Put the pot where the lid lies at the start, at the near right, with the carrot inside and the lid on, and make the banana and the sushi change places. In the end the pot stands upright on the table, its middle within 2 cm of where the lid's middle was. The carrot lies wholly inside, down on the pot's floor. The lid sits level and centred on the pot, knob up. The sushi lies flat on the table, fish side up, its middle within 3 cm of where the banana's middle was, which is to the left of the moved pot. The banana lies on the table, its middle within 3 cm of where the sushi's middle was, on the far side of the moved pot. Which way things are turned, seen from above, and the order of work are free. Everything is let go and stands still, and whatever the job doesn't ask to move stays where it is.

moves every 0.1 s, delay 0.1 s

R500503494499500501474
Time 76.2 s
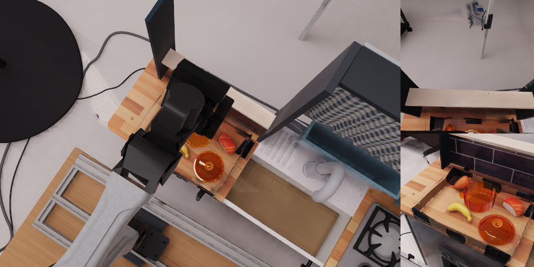C582 R502679295534565568587507451073

R499506489498500501474
R498518474493500504486
R498533461488500507508
R497550449482500511500
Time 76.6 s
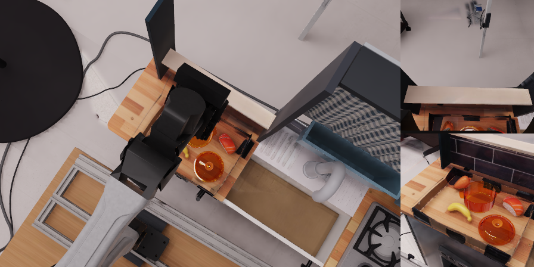C582 R503679289534567566586506449048

R495562444479499514500
R494566442478498515500
R493565441478497515500
R492558446481496514500
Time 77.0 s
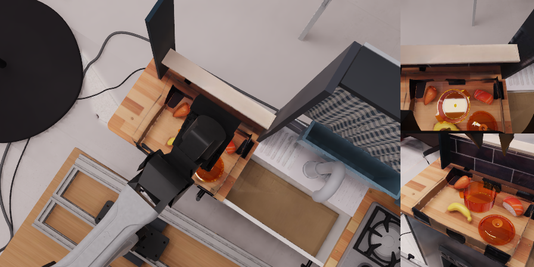C582 R503697270526584547583506444047

R492552452483496513500
R494547467487495510500
R495546478490495509500
R496542489493496508500
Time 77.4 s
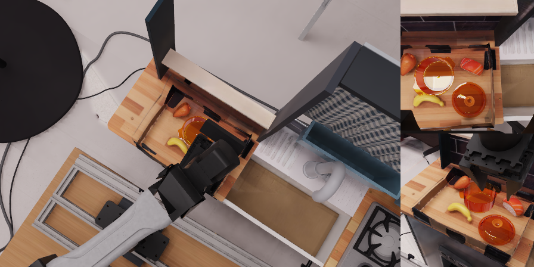C582 R504708259519591536583504445047

R496538494495498507500
R494529495496498506500
R491523494496499507500
R490518493497499506500
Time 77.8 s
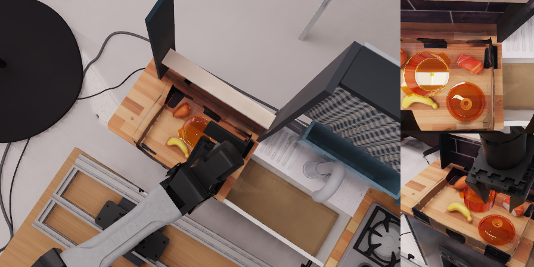C582 R505713259518592535584504446047

R491517494497500506500
R491517494497500506500
R491517494497500506500
R492514495498500505500
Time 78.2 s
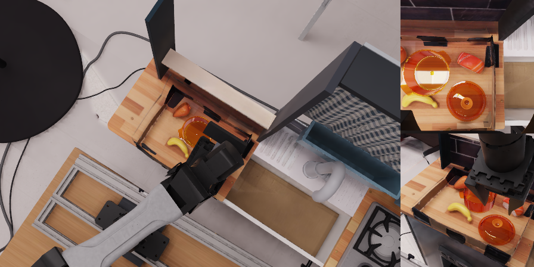C582 R504716258516593534584505446047

R495508497499500503500
R498503499
hold
hold
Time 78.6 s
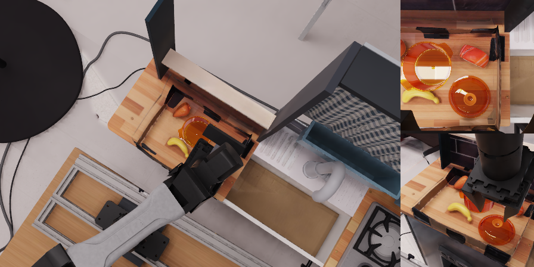C582 R503717258513594533584507446047

R504504504
R507508509
R509516513
R509522515
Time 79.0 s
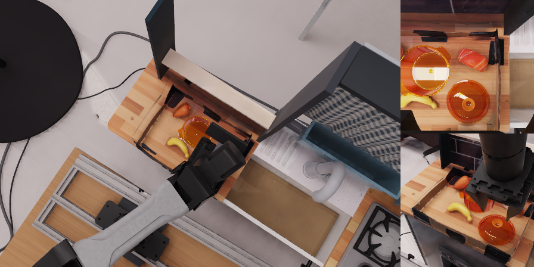C582 R506720260514593533584507446047

R504525510
R498527504
R495522500
R496517500
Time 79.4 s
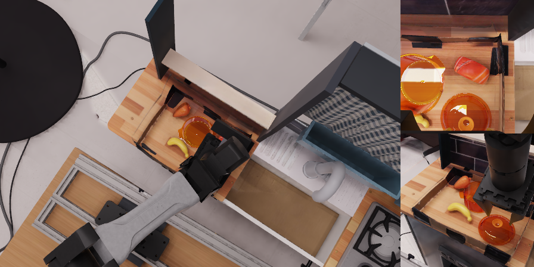C582 R508729262514593534584507446047

R497511501
R497507501
R497503501
R498501502
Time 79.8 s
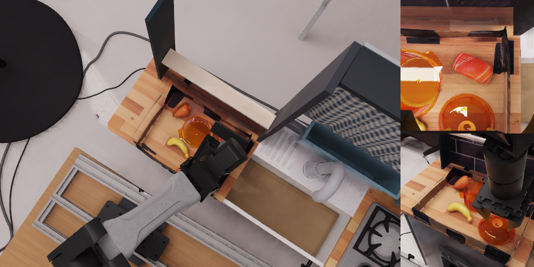C582 R507732262513593533584507446047

R499500502
R499500502
R499500502
hold
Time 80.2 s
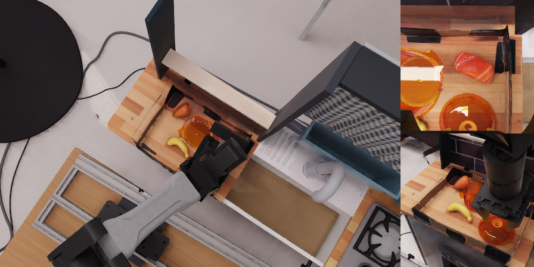C582 R507732262513593533584508446047

hold
hold
hold
hold
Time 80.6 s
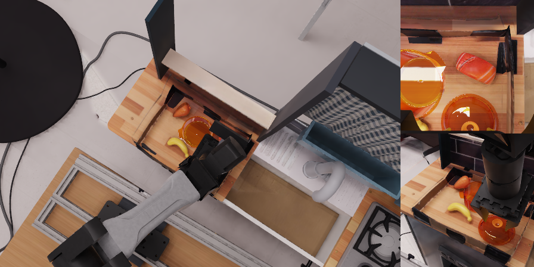C582 R507732262513593533584508446047

R500500500500500500463
R500500500500500500463
R500500501500499500478
R500500500500500500491
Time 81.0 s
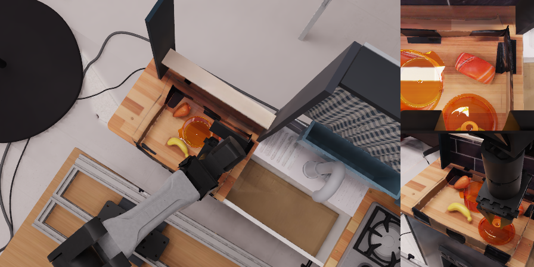C582 R507732262513594533584507446020

R500500500500500500491
R500500500500500500491
R505485503502500498490
R510469507504500495490
R509450507504500494490
R511432508506500492490
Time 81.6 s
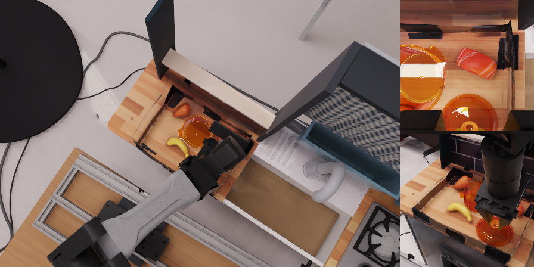C582 R505729261510595530583508445020

R501427512507500491490
R490431514506500493490
R472450521504500496490
R464464528504502497490
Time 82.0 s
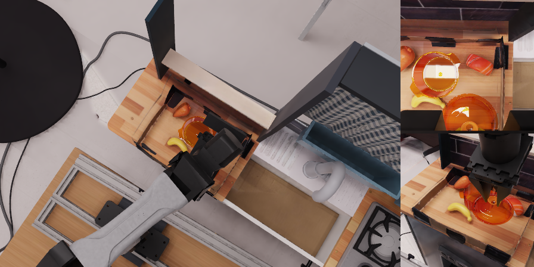C582 R500711264512594532585507448020

R452479536504503498490
R446486541503506499490
R444487544504508498490
R444487545505510498490
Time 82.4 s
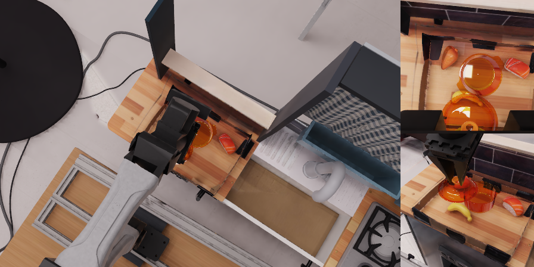C582 R480709277509594532589507454020

R446489547504511499490
R446491548504511499490
R453505541503511499490
R459518533503510500490
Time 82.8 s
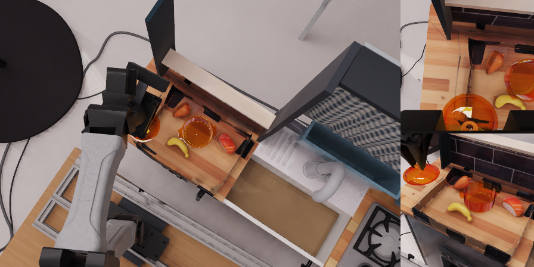C582 R460710291511594531588506453020

R473529524503509500490
R482534518503507500490
R492537505500506499490
R498539497497504499490
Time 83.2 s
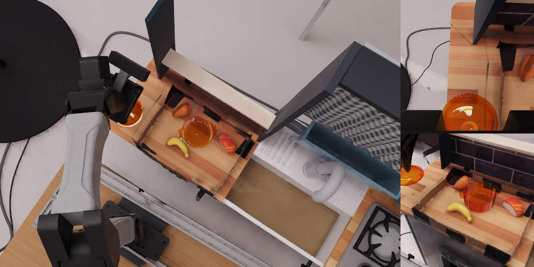C582 R452721299512593534585508448020

R501531495498503499490
R501524496
R501515496
R500510497
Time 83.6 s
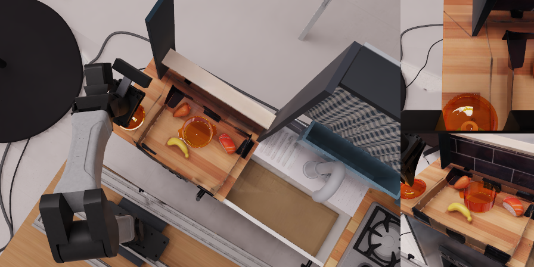C582 R452730298514593533584507446020

R500505497
R500503498
R500502498
R500502498
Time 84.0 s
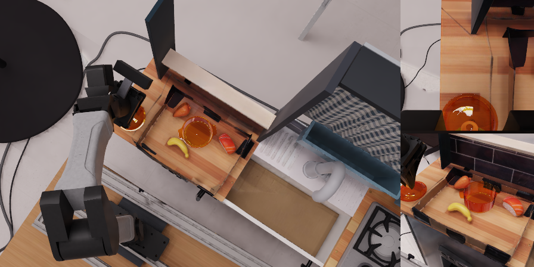C582 R452731298514593533584506446020

R500502498
R500502498
hold
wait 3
R500500500500500500528
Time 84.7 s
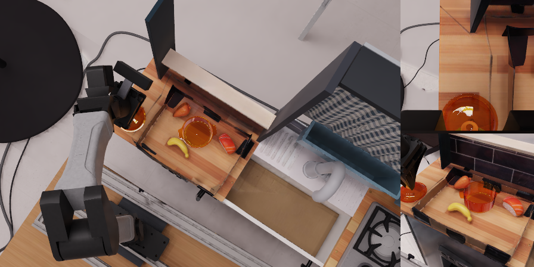C582 R452731297514594532584506446020

R500500500500500500528
R500500500500500501521
hold
hold
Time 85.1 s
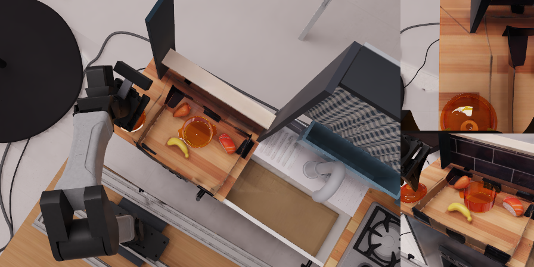C582 R452732297514594533584506446046

hold
hold
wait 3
R498485507503499501500
R498470513506499501500
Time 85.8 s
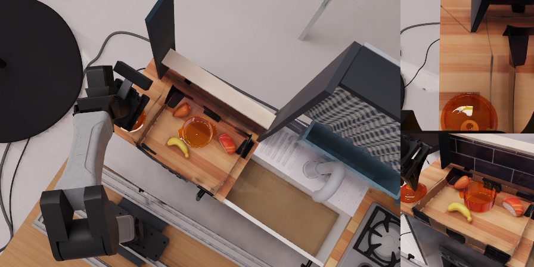C582 R452732297514594532584506446046

R505452512507500500500
R511434516509500500500
R532430509510502500500
R549436501509503499500
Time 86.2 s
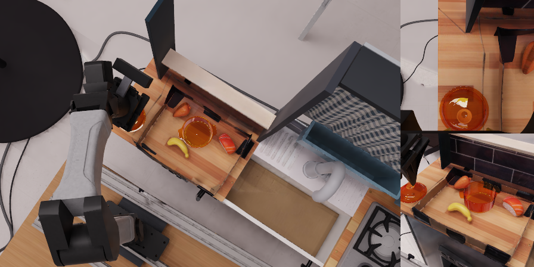C582 R455720296514594531583506445046

R561459486505502499486
R564478480502500499487
R560488479501498499500
R555494479500497500500
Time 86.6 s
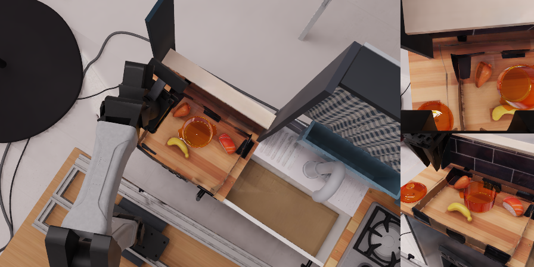C582 R477712290517594530577506437034

R539503487500496500500
R527509497501495499500
R512515502500495500500
R506519502499496501500
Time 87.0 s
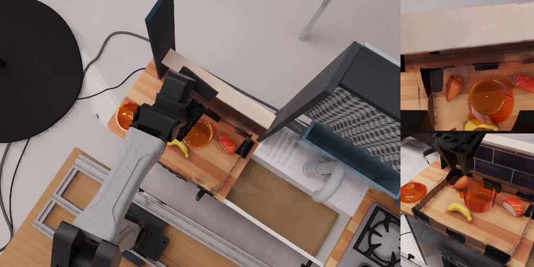C582 R488715289517593532578507438033

R503514500498497501500
R502506498
R502501499
R502499499
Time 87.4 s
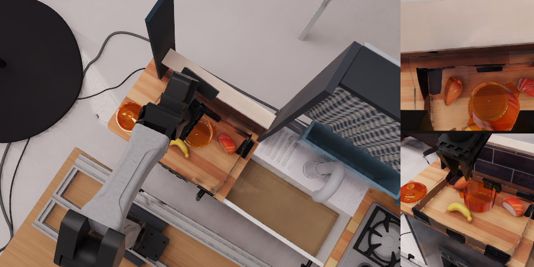C582 R488718289515594531579507439033

R503499499
R503499499
R502499499
hold
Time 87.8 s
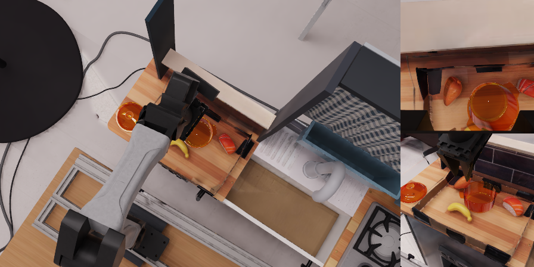C582 R489718289516594531579507440033

hold
hold
R504507504
R506514507
R506524507500499500500
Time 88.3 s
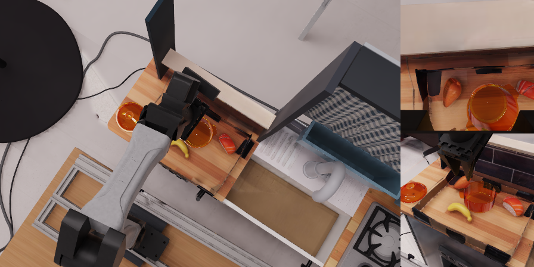C582 R490719291516593532580507440033

R503532503
R500531499
R498527497
R498518497
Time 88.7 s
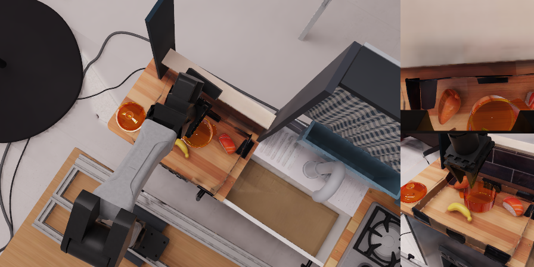C582 R491729292516593532580507440033

R498512498
R499507498
R499504499
R499503499
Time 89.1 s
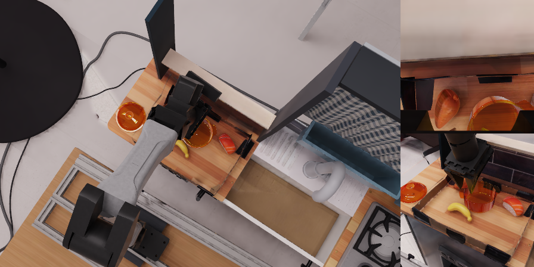C582 R491731291516593532580507441033

R499503499
R499503499
R499503499
R499503499
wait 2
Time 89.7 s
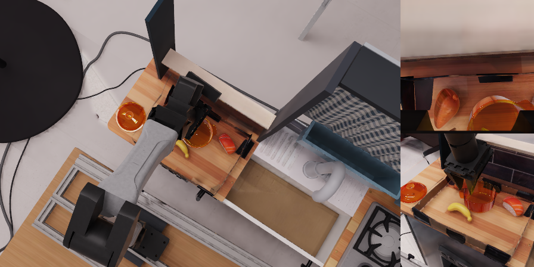C582 R491732291516594531580507441033

hold
hold
R500500500500500500468
R500500500500500500468
R500500500500500500483
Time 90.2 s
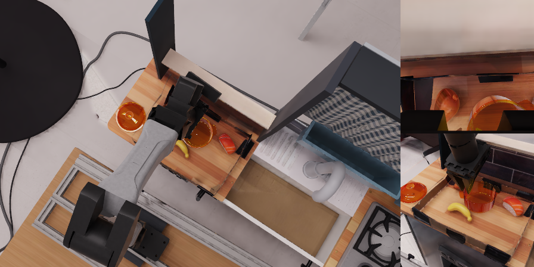C582 R491732291516594531580507441004

hold
hold
hold
R503483506503500499497
R506466512505500497497
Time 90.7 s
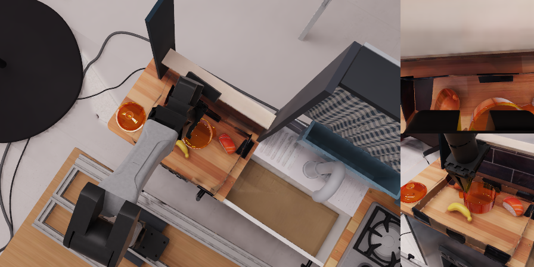C582 R491732291515594531580507441004

R508449509506502497497
R512433509508504496497
R516441489508512496497
R519457469506519496497
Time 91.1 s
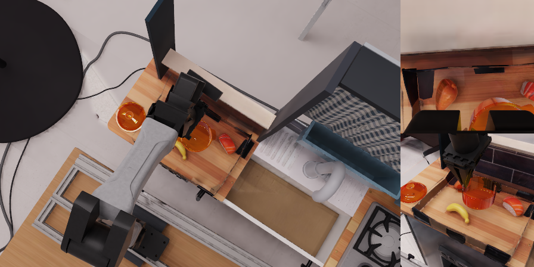C582 R492721288515595528578506438004

R521484455504524497497
R520506451503526497497
R514524462500520498497
R510529476500514499497
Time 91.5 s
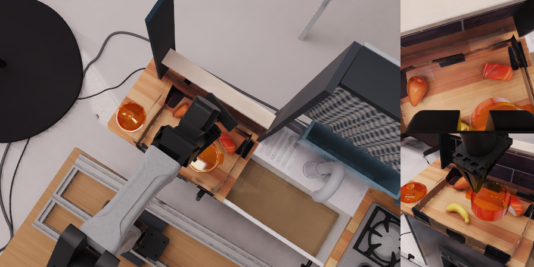C582 R498722273522594525560507421004

R505524490500507498497
R503520494500504498497
R502514497499503499497
R502509497
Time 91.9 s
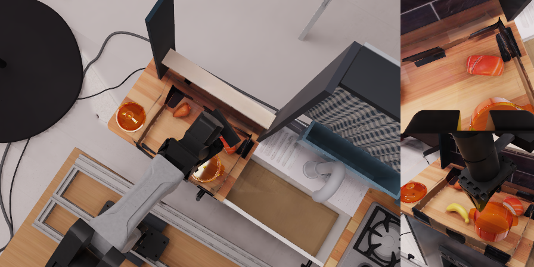C582 R498730270523594525557508418004

R503503498
R503500499
R503499499
R503499499
